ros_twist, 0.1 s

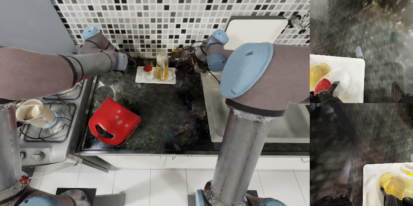R 691 -139 197, 2 50 -87, 4 87 50, 48. L 703 158 203, -1 -49 -87, 4 87 -49, 88. Camera 74 -4 948, 48 1 -87, 1 -100 -1

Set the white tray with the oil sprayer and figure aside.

right_twist: {linear: {x: 0.000, y: 0.000, z: 0.000}, angular: {x: 0.00, y: 0.00, z: 0.00}}
right_gripper: {position: 0.048}
left_twist: {linear: {x: 0.002, y: 0.000, z: 0.005}, angular: {x: 0.03, y: -0.03, z: -0.02}}
left_gripper: {position: 0.088}
